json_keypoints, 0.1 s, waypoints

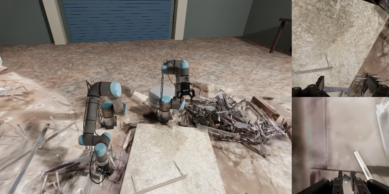R 627 -314 66, -1 0 -100, -40 -92 0, 19. L 377 360 486, 48 0 -88, 2 100 1, 88. Camera 1375 -144 1206, -84 15 -53, 17 98 0
{"right": {"points": [627.4, -314.3, 185.7, 634.5, -295.9, 65.8, 618.8, -331.8, 65.7]}, "left": {"points": [319.5, 360.2, 590.7, 378.5, 414.1, 486.2, 376.5, 306.6, 485.0]}}

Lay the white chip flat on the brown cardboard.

{"right": {"points": [545.8, -342.8, 251.5, 550.8, -334.0, 131.5, 539.6, -350.5, 131.5]}, "left": {"points": [319.5, 360.2, 590.7, 378.5, 414.1, 486.3, 376.5, 306.6, 485.0]}}
